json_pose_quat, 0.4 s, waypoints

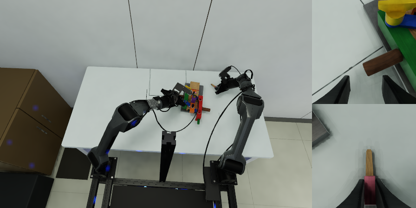R 529 -352 15, 36 36 -86, 70 -71 -1, 13. L 418 -65 67, 59 -21 -78, -52 -84 -16, 39. Camera -179 21 1016, 49 3 -87, 4 -100 -1
{"right": {"position": [0.529, -0.352, 0.015], "rotation": [0.101, -0.894, -0.364, -0.241], "gripper": 0.013}, "left": {"position": [0.418, -0.065, 0.067], "rotation": [0.014, 0.900, -0.283, 0.330], "gripper": 0.039}}

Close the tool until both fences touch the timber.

{"right": {"gripper": 0.000}, "left": {"position": [0.414, -0.070, 0.069], "rotation": [-0.047, 0.819, -0.440, 0.365], "gripper": 0.040}}
